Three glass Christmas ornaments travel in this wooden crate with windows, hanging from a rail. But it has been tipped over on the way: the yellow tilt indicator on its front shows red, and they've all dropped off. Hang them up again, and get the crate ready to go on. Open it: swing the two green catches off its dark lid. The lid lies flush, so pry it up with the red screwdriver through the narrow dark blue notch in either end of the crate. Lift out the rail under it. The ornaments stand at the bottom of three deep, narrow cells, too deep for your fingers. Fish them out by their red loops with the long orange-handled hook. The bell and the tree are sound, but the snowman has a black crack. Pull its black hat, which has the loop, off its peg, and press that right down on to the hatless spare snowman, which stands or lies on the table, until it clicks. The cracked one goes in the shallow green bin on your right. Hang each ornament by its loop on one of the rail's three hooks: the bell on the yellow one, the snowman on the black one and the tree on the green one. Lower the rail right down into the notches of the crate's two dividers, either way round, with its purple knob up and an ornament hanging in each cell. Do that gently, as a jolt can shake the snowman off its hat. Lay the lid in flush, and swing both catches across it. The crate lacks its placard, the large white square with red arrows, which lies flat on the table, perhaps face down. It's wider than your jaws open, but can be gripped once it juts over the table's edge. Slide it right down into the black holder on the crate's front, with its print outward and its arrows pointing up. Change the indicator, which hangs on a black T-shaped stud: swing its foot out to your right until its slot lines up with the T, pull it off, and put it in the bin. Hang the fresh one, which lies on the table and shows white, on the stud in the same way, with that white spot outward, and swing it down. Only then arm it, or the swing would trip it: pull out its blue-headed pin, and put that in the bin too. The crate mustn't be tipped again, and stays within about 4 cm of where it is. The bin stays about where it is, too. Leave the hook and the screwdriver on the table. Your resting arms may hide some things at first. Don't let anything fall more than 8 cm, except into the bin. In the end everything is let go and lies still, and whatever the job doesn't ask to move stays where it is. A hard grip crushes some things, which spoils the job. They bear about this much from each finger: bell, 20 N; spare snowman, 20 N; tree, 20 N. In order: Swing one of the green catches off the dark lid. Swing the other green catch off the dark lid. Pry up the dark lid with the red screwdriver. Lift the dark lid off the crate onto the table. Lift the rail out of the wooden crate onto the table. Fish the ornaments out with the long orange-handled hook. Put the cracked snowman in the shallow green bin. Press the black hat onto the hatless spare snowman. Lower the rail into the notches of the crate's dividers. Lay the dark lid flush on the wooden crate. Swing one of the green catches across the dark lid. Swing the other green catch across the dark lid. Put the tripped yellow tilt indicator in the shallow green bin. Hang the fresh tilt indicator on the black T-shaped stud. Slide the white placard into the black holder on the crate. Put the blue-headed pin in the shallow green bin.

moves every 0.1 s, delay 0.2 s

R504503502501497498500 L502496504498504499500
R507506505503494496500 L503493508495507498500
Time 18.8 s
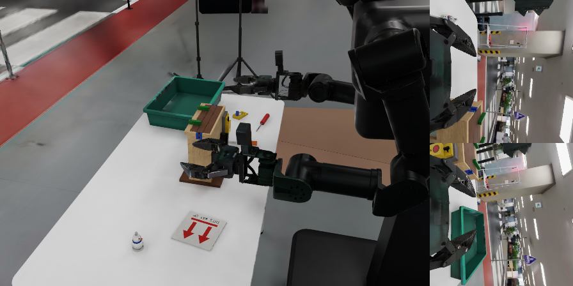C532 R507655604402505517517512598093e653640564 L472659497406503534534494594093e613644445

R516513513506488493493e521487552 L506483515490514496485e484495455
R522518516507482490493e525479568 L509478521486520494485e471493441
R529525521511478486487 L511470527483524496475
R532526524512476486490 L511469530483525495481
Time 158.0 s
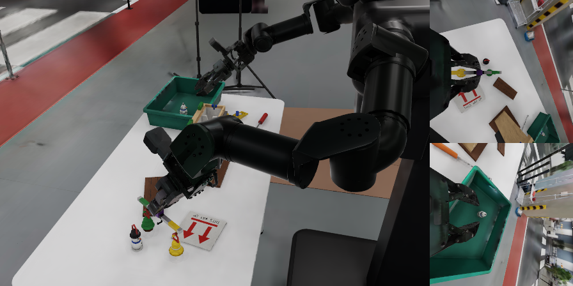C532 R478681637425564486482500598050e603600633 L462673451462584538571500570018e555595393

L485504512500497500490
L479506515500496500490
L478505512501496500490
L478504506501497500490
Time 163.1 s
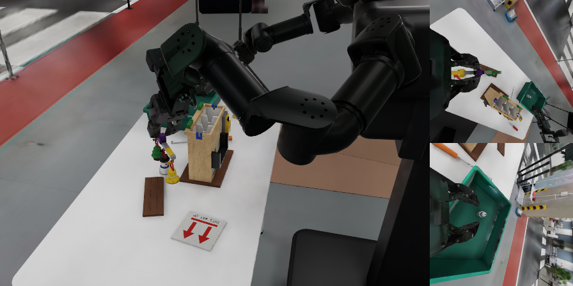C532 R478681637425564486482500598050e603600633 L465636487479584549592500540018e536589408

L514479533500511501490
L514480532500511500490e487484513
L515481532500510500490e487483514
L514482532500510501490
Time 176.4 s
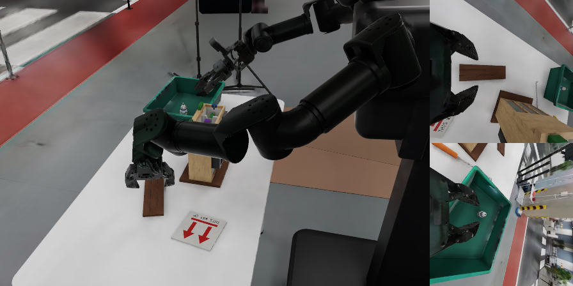C532 R478681637425564486482500598050e603600633 L450694497494588547599501511077e526605434

L500516509
L500513507
L500511506
L500509506
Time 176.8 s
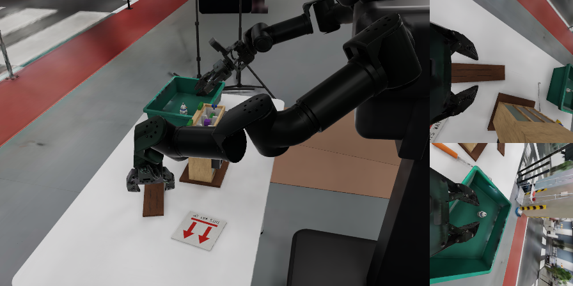C532 R478681637425564486482500598050e603600633 L450701501495588547599500511077e526608441

L500506504
L500506504
L500506504
L501507505
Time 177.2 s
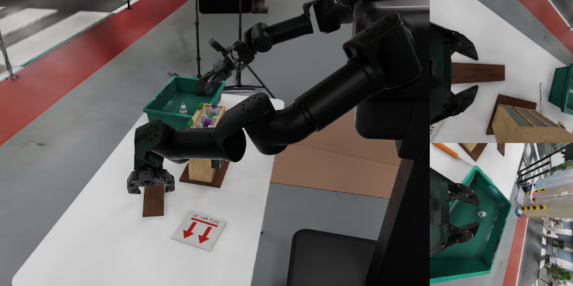C532 R478681637425564486482500598050e603600633 L450704502495588547599500511077e526609444

L501507504
L501504503
L501502502
hold
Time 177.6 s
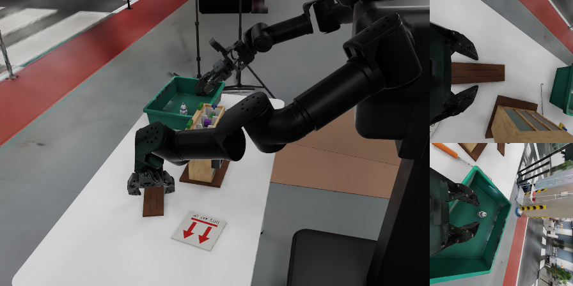C532 R478681637425564486482500598050e603600633 L450706503495588546599500511077e526610447

hold
L500500501500499500476
L500500501500499500476
L501500502501500500480
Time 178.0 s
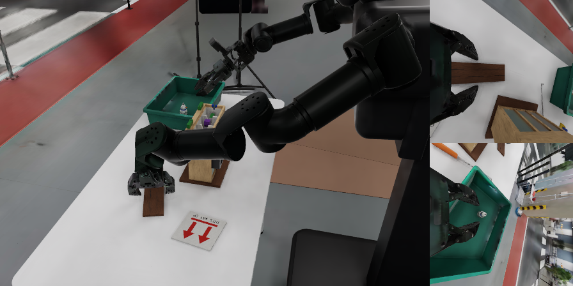C532 R478681637425564486482500598050e603600633 L450706503494589546599500511068e526610447

L501500501501500500491
L500500500501500500491
L500500500500500500491
hold
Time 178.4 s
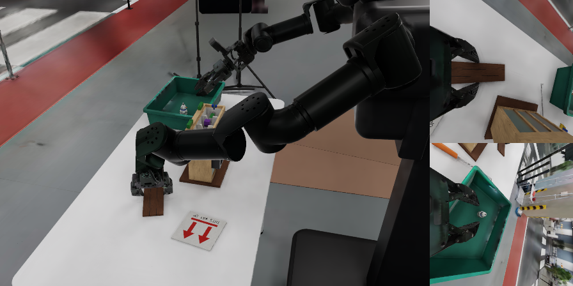C532 R478681637425564486482500598050e603600633 L450706504494588547599501511062e526610446

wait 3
L501491500
L501483500
L500464504501501500490
L500450508501503501490
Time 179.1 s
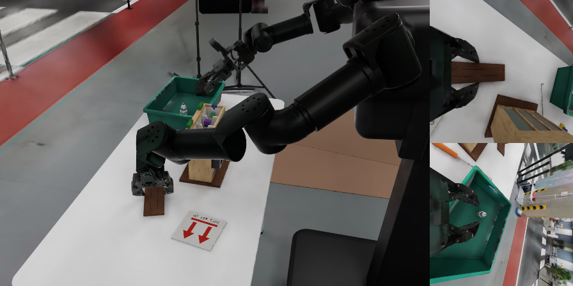C532 R478681637425564486482500598050e603600633 L451704503495589546599500511062e526608444

L502441514501506502490
L506440518500507501490
L508440520500508501490
L509440520500509501490
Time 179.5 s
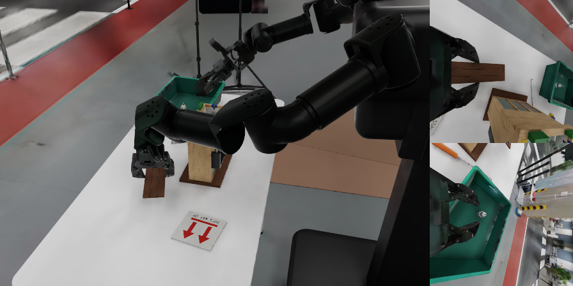C532 R478681637425564486482500598050e603600633 L454681508499589545600499504062e524600436

L511441518500509501490
L512441519500509502490
L518445520499509502490e495482499
L523448521499509502490e496484501
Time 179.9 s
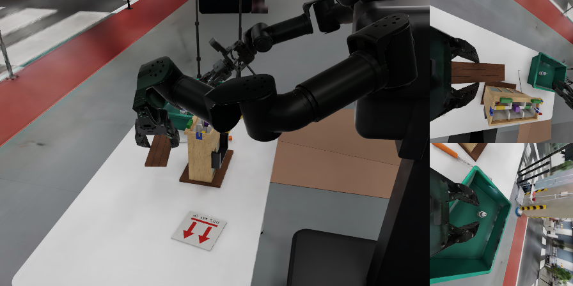C532 R478681637425564486482500598050e603600633 L459662514504589545600499493062e521593435

L533458527500509501490
L539466529499508502490
L547483531499507501490
L550495533499506501490
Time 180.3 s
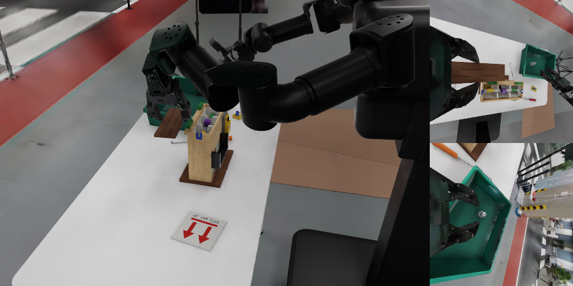C532 R478681637425564486482500598050e603600633 L471646523507591541599500483062e520588435

L545510530499504500490
L538519529500503500490
L523521520
L512518514
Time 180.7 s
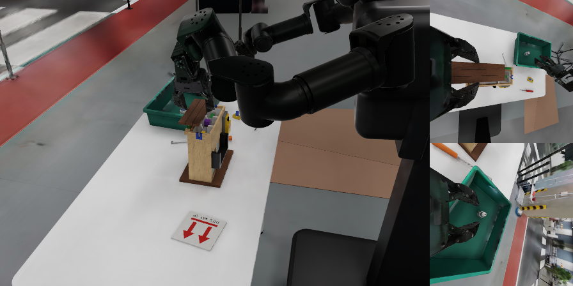C532 R478681637425564486482500598050e603600633 L488649534507592539598501479062e519589439

L503509506
L502503503
hold
hold
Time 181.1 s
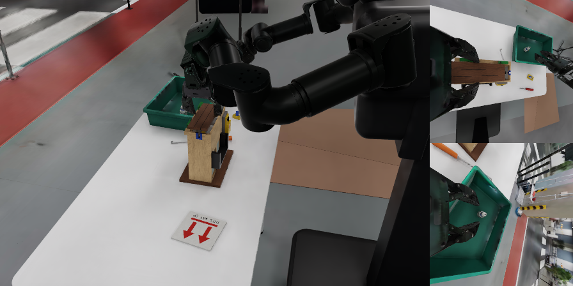C532 R478681637425564486482500598050e603600633 L491653538509591540597501477062e519593443

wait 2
L502499504498500498490
L504499508497500496490
L504498510496500495490
L503498509495500495490
L501500506497500497490
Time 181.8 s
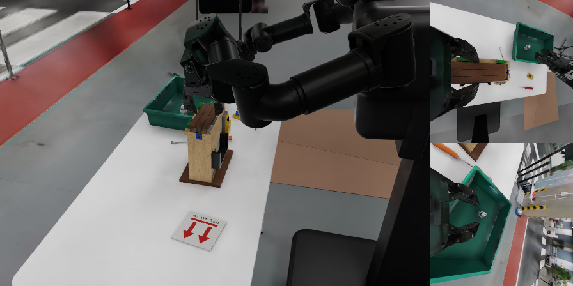C532 R478681637425564486482500598050e603600633 L493653541514592535597494478062e518592447

L500502502
L500505500
L501506501
L500504501
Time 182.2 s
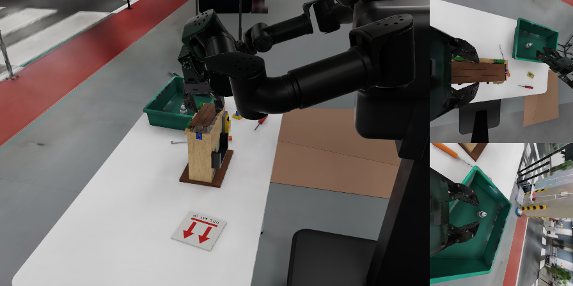C532 R478681637425564486482500598050e603600633 L493654542515593534597492478062e518591451

L498502502
L497501502
L497500502
L498501502501500503490
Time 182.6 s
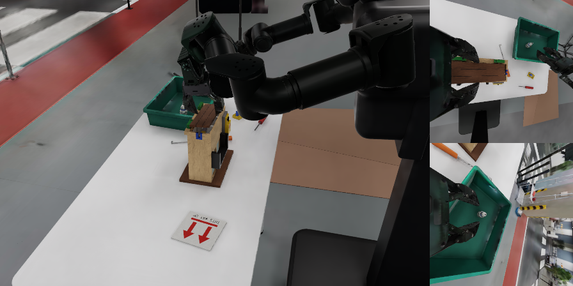C532 R478681637425564486482500598050e603600633 L492655543516593534597492478062e518591451

L499502503502501505490
L500502503503501506490
L500502503503500506490
L500503502503500503490
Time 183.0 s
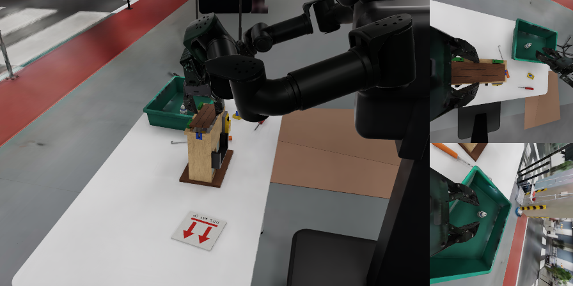C532 R478681637425564486482500598050e603600633 L492656544511593536597498477062e518593451

L500503500504500500490
L500503500505500499490
L500503500505500499490
L500503500504500499490
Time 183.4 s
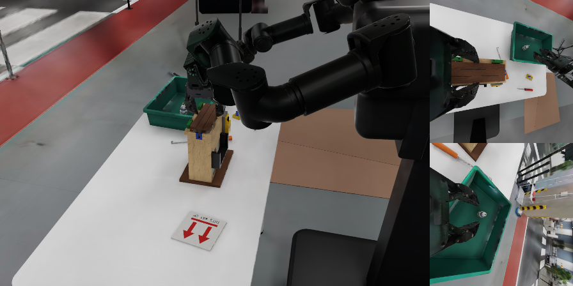C532 R478681637425564486482500598050e603600633 L493658544509591541597500477062e520596447

L500503500504500499490
hold
hold
hold
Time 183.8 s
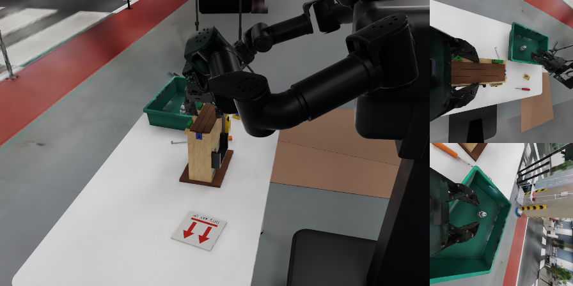C532 R478681637425564486482500598050e603600633 L493658544510589545597500477062e521598445

hold
L500500500500500500514
L500500500500500500507
L500500500500500500505
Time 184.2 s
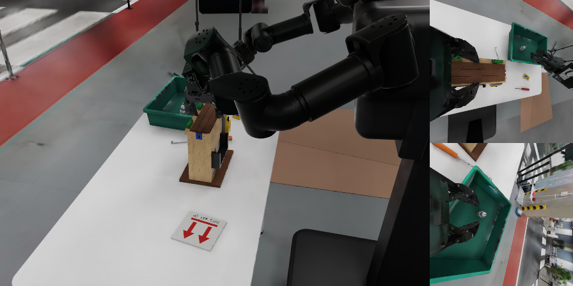C532 R478681637425564486482500598050e603600633 L492658544510589545597501477066e521599445

hold
hold
hold
hold
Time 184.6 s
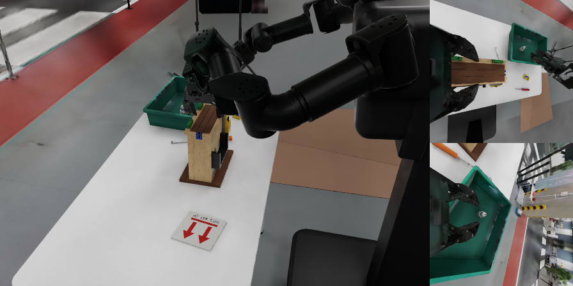C532 R478681637425564486482500598050e603600633 L492658544510589545597501477069e521598445

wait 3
L501496500
L501491500
L499483500
L498477500
L498480500
L499485501
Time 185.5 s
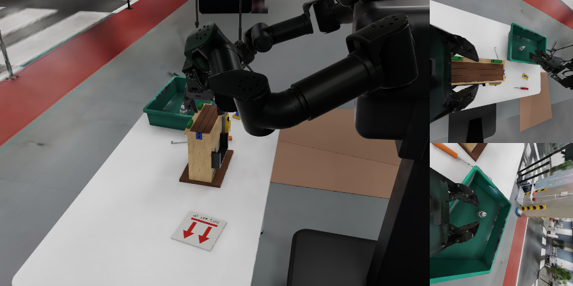C532 R478681637425564486482500598050e603600633 L493653544511589545597500477069e520596445

L499493500
L499496500
hold
hold
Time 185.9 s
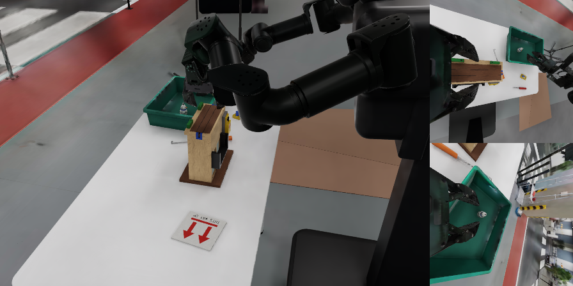C532 R478681637425564486482500598050e603600633 L493650544510589545597500477069e520595445

L494498496501500500489
L489498491502500500489
L480499484502499499475
L476501481503499499480
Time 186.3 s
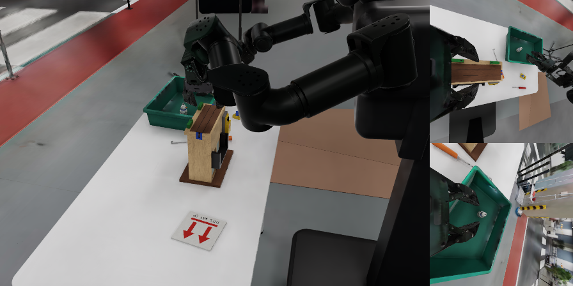C532 R478681637425564486482500598050e603600633 L490649543511588547597501476059e520594442

L473501479503499499469
L475501478503499499477
L474501479504498499469
L475502479504498499478
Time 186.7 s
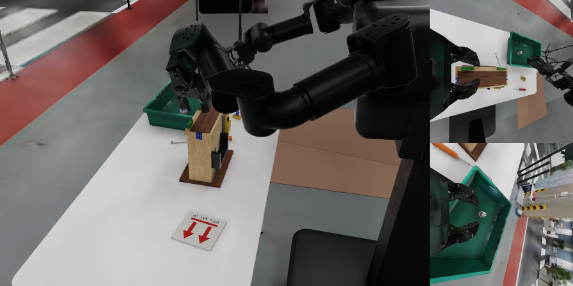C532 R478681637425564486482500598050e603600633 L482649536512585551597500476031e521594437

L481510482502499499477
L486518486501499499486
L502516490501499499495
L515512491
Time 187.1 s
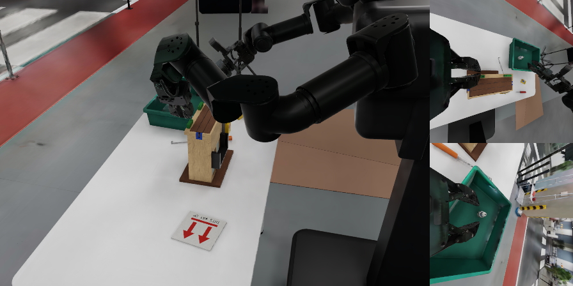C532 R478681637425564486482500598050e603600633 L474651530513583555597501476000e523595433

L521505497
L522503501
L518501504
L515501506
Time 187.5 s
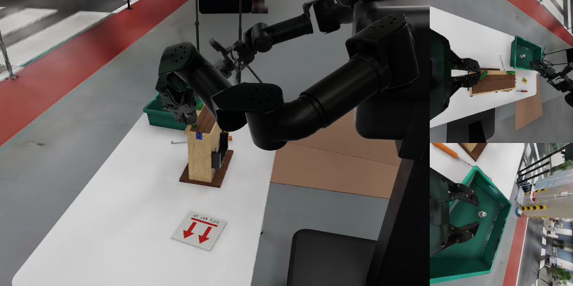C532 R478681637425564486482500598050e603600633 L481654529512583555597500477000e525597429

L508493502
L502485498
L497486512
L496491529
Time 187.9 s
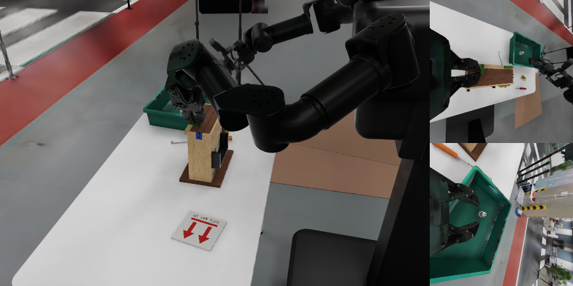C532 R478681637425564486482500598050e603600633 L485652529513583555597500477000e524597430

L498495533
L497498531
L496500533
L498501538
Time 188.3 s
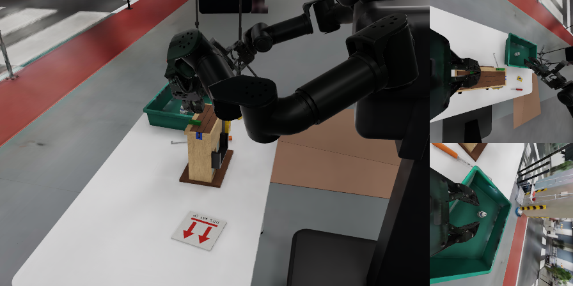C532 R478681637425564486482500598050e603600633 L484649541513582555597500477000e522596438

L498500524e497504526
L498500524
L497501531
L499501538
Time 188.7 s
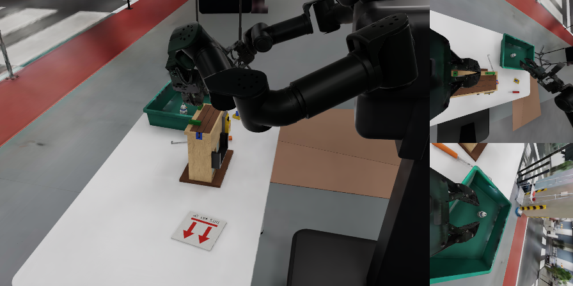C532 R478681637425564486482500598050e603600633 L483649552512583555597500477000e520597450

L498500523
L499508515
L498517515
L510516509
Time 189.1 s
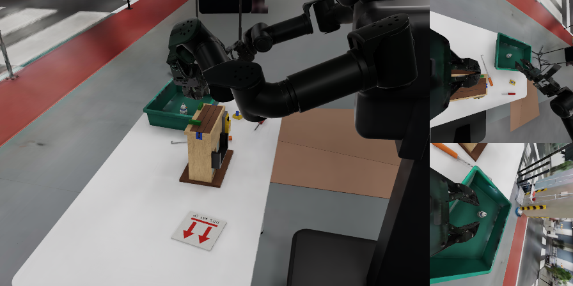C532 R478681637425564486482500598050e603600633 L482650563512582555597500477000e519597459

L519511499
L520505491
L518504487
L513503485
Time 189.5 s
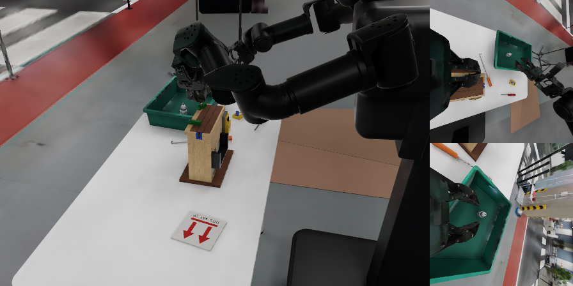C532 R478681637425564486482500598050e603600633 L488653564512583555597501477000e520600458

L509502485
L505496494
L502490502
L501483494497500501514
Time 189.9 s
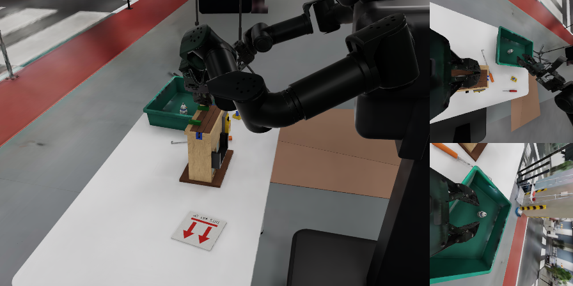C532 R478681637425564486482500598050e603600633 L492653559513583555597500477000e521600454

L501479484494501502513
L498482474492500503527
L497488472492500503520
L498493479495500502513
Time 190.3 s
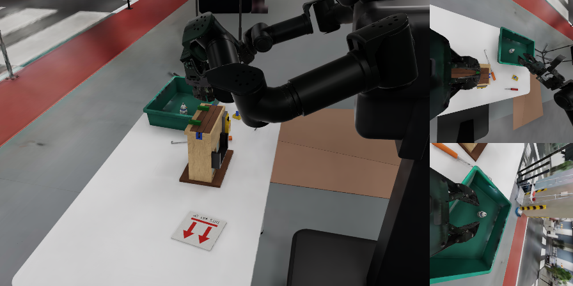C532 R478681637425564486482500598050e603600633 L492646553511587548597500477019e519595452

L498494483496500501520
L499495483495500501517
L498495485496500502512
L498496488497500501505
